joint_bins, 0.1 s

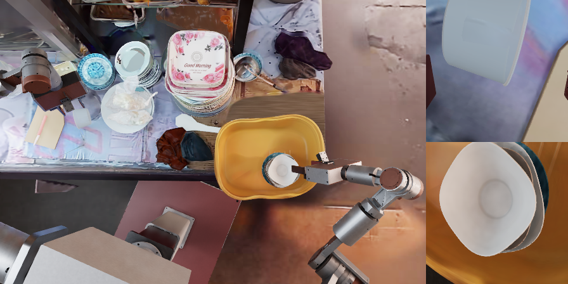R joints 134 -68 -82 -72 50 126 -26, 475 -366 143, -6 54 -84, 51 -70 -50, 84. L joints -115 -47 133 -116 -62 107 76, 357 453 98, -25 -5 -97, -75 64 16, 63. Camera 308 -109 1258, 11 5 -99, 39 -92 0

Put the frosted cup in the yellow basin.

128 128 128 128 128 128 128 255 127 126 131 129 130 130 130 230
